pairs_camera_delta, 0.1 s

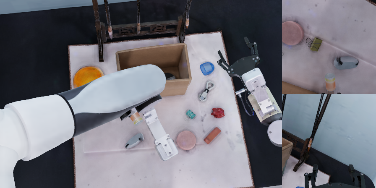R 254 -121 954, -35 -87 35, 86 -45 -24, 69. L -19 46 975, -7 23 97, -86 49 -17, 28. Camera 999, 0 -35 -94

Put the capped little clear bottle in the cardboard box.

L: position x=+0 y=+2 z=+2 rotation rx=-0.1 ry=+0.0 rz=+0.1 grip=-1
